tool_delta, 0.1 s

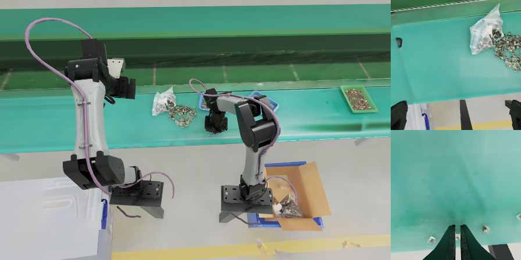R 106 878 475, -2 100 -2, 100 2 -8, 4. L -258 587 482, 1 88 48, 100 2 -5, 90. Camera 894, 2 87 48, 100 -2 0

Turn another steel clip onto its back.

R498499472500504500497 L500500500
